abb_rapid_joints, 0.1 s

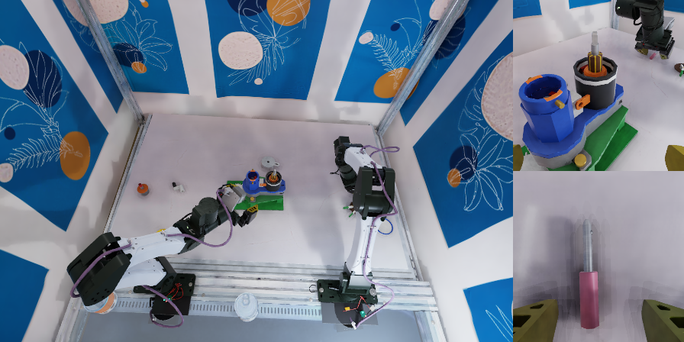R joints -1 128 96 -56 30 81, 428 -397 24, 1 -50 -87, -99 -13 6, 52. L joints -45 66 21 32 -1 0, 257 51 169, 69 -68 -25, -71 -71 0, 88. Camera -165 18 991, 55 0 -84, 4 -100 3
T_ROB_R: MoveAbsJ [-0.9,127.7,95.9,-56.3,30.0,80.8], vmax, fine, tool0;
T_ROB_R: g_MoveTo 51.9;
T_ROB_L: MoveAbsJ [-45.2,66.1,21.1,31.9,-0.8,-0.1], vmax, fine, tool0;
T_ROB_L: g_MoveTo 88.3;

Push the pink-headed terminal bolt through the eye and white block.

T_ROB_R: MoveAbsJ [-1.0,128.2,94.9,-53.5,28.5,78.9], vmax, fine, tool0;
T_ROB_R: g_MoveTo 50.9;
T_ROB_L: g_MoveTo 88.5;
